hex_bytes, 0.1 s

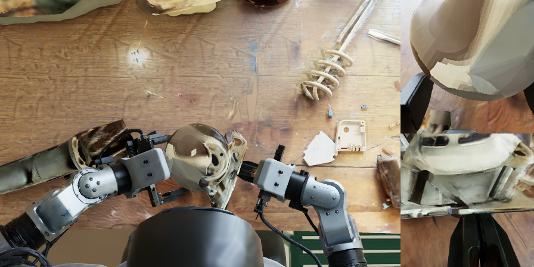R 61 830 31, -89 33 31, 34 2 94, 0. L -30 817 33, 80 55 23, 29 -2 -96, 82. Camera 865, 1 99 10, 100 -1 0

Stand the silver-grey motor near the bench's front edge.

7E480280D800800800FFF7E97FD80C800800800000
